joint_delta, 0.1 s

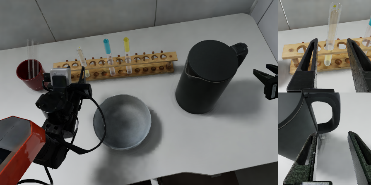R joints -16 84 -36 -20 24 -10, 362 -332 224, 84 19 -51, 22 -98 -1, 35. L joints -25 123 -38 -81 15 -1, 472 158 165, 97 -17 -15, -17 -99 1, 34. Camera 88 33 756, 43 -7 -90, -15 -99 0

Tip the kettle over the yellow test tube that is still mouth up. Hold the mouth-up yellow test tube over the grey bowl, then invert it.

R491512510487506492501 L500500500500500500501
